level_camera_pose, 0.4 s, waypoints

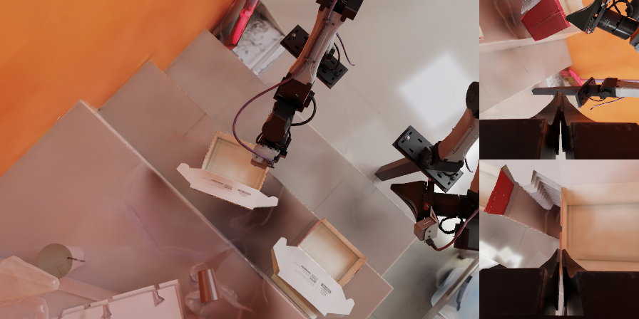R 93 1327 165, -20 66 -73, -93 12 36, 2. L 403 1216 78, -93 35 12, -21 -76 61, 0. Camera 1543, 0 99 13, 100 0 0
R523832291480566427407512536002 L601804269407535512479424561000

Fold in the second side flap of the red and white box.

R524832291465566434407486535000
